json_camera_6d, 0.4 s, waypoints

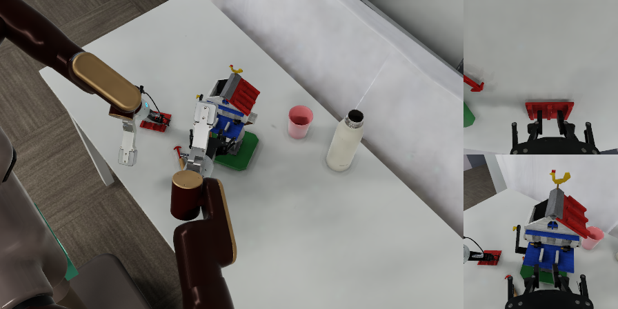R -41 -48 1166, 18 -51 84, 98 18 -10, 22. L -223 -98 1422, 11 10 99, -96 -23 13, 24. Camera 1218, 0 -49 -87
{"right": {"position": [-0.041, -0.048, 1.166], "rotation": [0.100, -0.842, -0.530, 0.979, 0.179, -0.100], "gripper": 0.022}, "left": {"position": [-0.223, -0.098, 1.422], "rotation": [-0.242, 0.967, -0.075, -0.964, -0.231, 0.131], "gripper": 0.024}}

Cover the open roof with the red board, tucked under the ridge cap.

{"right": {"position": [-0.041, -0.048, 1.167], "rotation": [0.102, -0.842, -0.529, 0.979, 0.179, -0.098], "gripper": 0.023}, "left": {"position": [-0.223, -0.097, 1.428], "rotation": [-0.237, 0.969, -0.076, -0.966, -0.226, 0.127], "gripper": 0.010}}
